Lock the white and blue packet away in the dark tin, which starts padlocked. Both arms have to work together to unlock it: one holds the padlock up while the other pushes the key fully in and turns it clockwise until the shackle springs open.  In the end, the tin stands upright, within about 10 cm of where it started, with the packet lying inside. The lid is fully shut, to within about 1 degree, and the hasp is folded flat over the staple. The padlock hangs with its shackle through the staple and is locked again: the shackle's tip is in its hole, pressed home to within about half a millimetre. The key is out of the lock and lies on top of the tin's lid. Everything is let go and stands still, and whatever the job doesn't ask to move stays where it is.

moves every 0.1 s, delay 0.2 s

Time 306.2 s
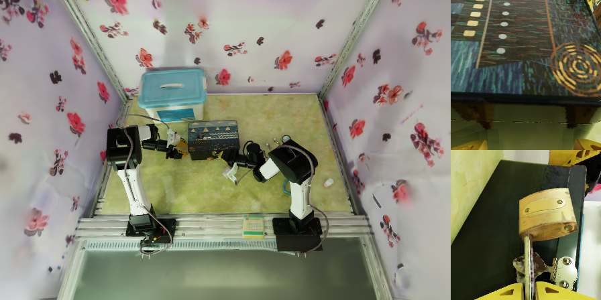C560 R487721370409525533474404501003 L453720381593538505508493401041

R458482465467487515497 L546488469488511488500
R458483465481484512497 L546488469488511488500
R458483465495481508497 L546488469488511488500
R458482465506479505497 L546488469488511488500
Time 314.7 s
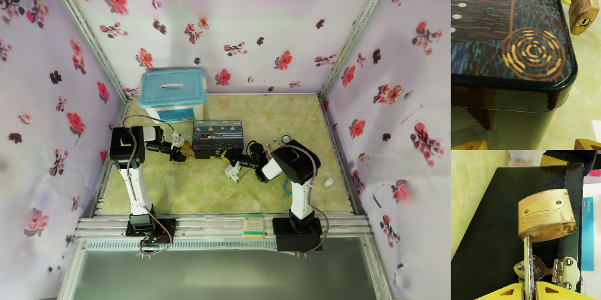C560 R491721371410526536477404513004 L458722377593536498504486401041

R490497489500495501497 L532482480495507490500
R490497489500495501497 L531482480495507490500
R491497489500495501497 L530482481495507490500
R490497489500495501497 L530482481495507490500
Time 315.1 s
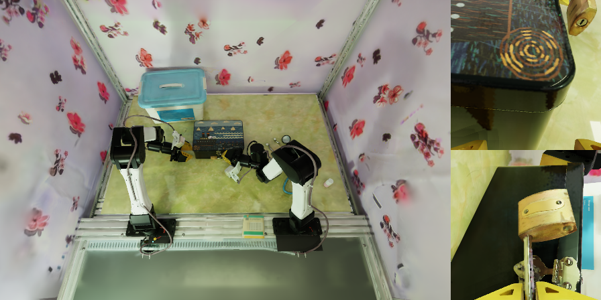C560 R491721371410526536477404513004 L459722377593536498503485401041

R489497489500495501497 L529482481495506490500
R488497490500495501497 L528483482495506490500
R488497490500495501497 L528483482495506490500
R488497490500495501497 L528483482495506490500
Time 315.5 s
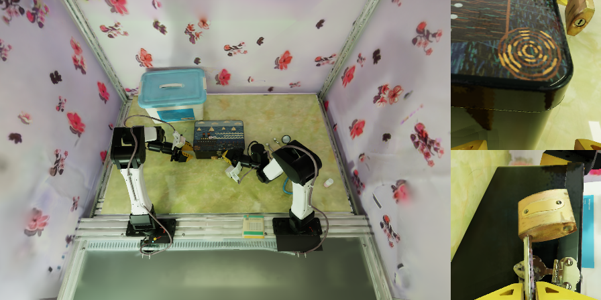C560 R492721371411526536477404513004 L460722377593536497503485401041

R488497490500495501497 L528482482495506490500
R488497490501495501497 L528483482495506490500
R488497490500495501497 L528482482495506490500
R488497490500495501497 L528483482495506490500
R488497490500495501497 L528483482495506490500
R491499492500496500497 L522485485496505492500
R494501493500497500497 L517487488497504493500
R497503495 L512490491497504494500
R499505497500498500497 L507492494498503496500
R501506498499499499497 L502494498499502497500
R503508499499500499497 L497496502502501499500
R504509500 L495496506504500500500
R505509501499501499497 L492497508505500500500
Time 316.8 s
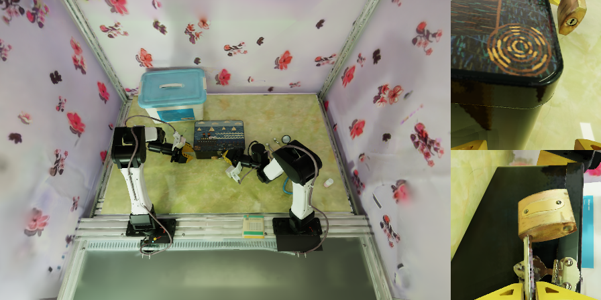C560 R492721371410526536477404513004 L460722375593535495501481402041

R504509499 L492495516509499501500
R503509500 L492493522513499501500
R503509499 L492492524514499501500
R503509500 L492492526516499501500
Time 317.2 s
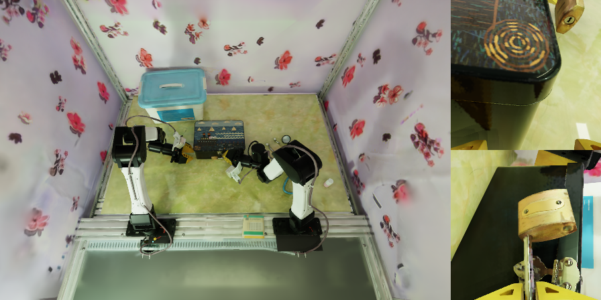C560 R492721371410526536477404513004 L460722375594535494501480402041

R503509500 L492493526516499501500
R503509500 L493494525516499501500
R503509500 L493494525516499501500
R503509500 L495494524515499501500
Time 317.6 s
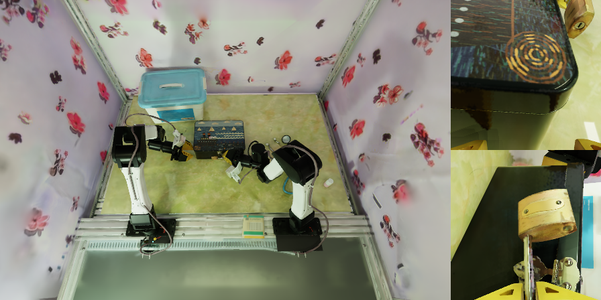C560 R492721371410526536477404513004 L460721378593535495501484401041

R503509500 L496494524514499501500
R503509499 L497494523513498501500
R503509499497502498497 L497494521512499501500
R503509499497502498497 L497494519511499500500
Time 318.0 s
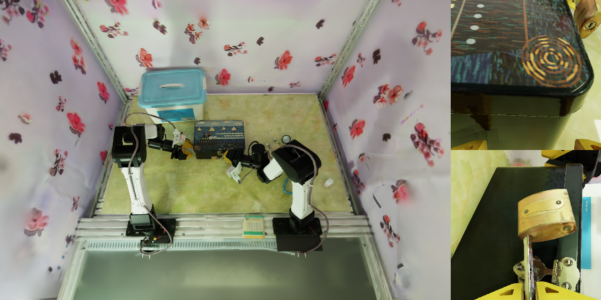C560 R492721371410525535478403511004 L460721380593536497501489401041

R503508499497501498497 L497494518510499500500
R503509499497501498497 L497494518510499500500
R503508499497501498497 L497494517510499500500
R503509499497501498497 L497494517510499500500
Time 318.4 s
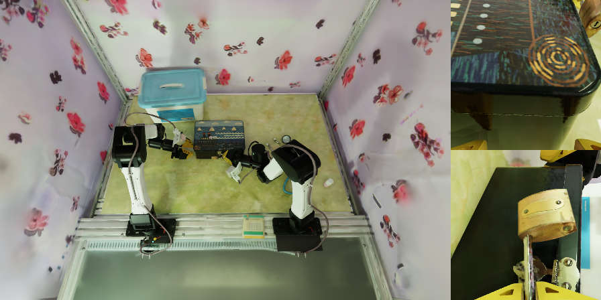C560 R492721371410525536478403511004 L460721380593536498501490401041

R503509499497501498497 L497494517510499500500
R503509499497501498497 L497494517510499500500
R503509498496502498497 L497494516510499500500
R503509498496502498497 L497494516510499500500
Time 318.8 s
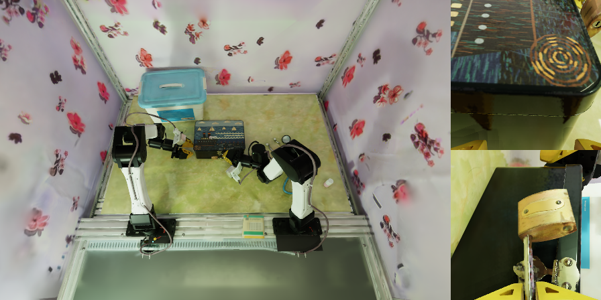C560 R492721371410524536478403511004 L460721381593536498501490400041

R503508498496501498497 L497493516510499500500
R503508499496501498497 L496493515509499500500
R503508499496501498497 L496493515509499500500
R503508499496501498497 L496493515509499500500
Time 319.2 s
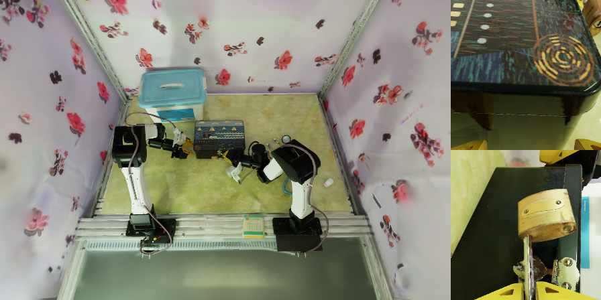C560 R492721371410524536478403511004 L460721381593536498502491400041

R503508499496501498497 L496493515509499500500
R503508499496501498497 L496493515509499500500
R502508499496501498497 L496493515509499500500
R502508499497502498497 L497494514509499500500
R502508498497501498497 L497495511507499500500
R502508499497501498497 L497496507504499500500
R502508499497501498497 L497496505503499500500
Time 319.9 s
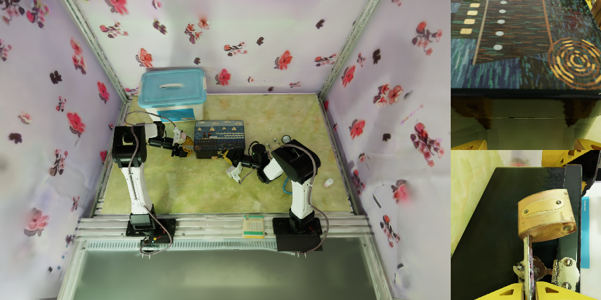C560 R493721371410524536478403511004 L460720383593536500502495400041

R502508499497501498497 L497496504
R502508499497501498497 L497496504
R502508499497501498497 L497496504
R502508499497501498497 L498496504
R502508499497501498497 L498496503
R502508499497501498497 L497496504
R502507499497501498497 L497496503
R502506499498501499497 L502498500500500500500
R502505499500500499497 L506500497499501499500
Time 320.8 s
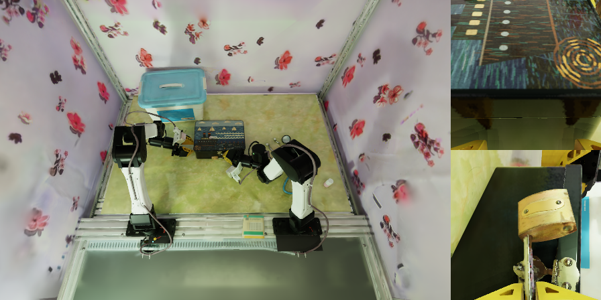C560 R493721371410524536478403511003 L460720384593536500502497400041

R498503497501499500497 L509499495498502499500
R494501495501497501497 L512499493498503498500
R489498493502495501497 L517498490497504497500
R484495490502494502497 L522497486496505496500
R480493488502492502497 L528496482494506495500
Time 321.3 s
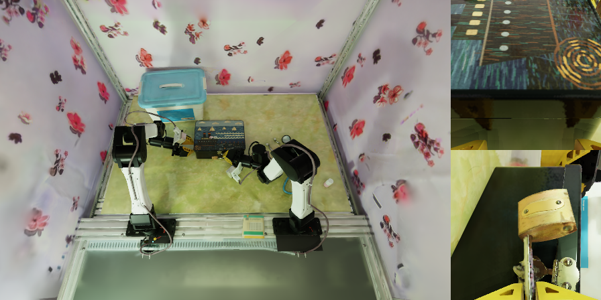C560 R493721371410524536479403510003 L460720384593536500502497400041

R475491485503490503497 L533495478493508494500
R475491485503490503497 L532495477493508494500
R471491482503488503497 L536494474492509493500
R469490480502487504497 L539494472492510492500
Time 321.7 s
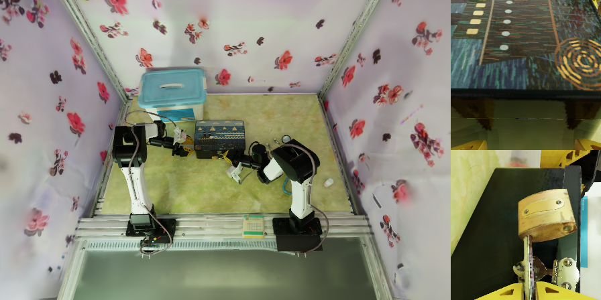C560 R493721371410523536479403510003 L460720384593536500502496400041

R467490478502486504497 L542493470491510492500
R466490478502486504497 L542493470491510491500
R465491476502485503497 L544493468490511491500
R463491474501485503497 L546492466490512491500
R461492473501484503497 L548492465489512490500
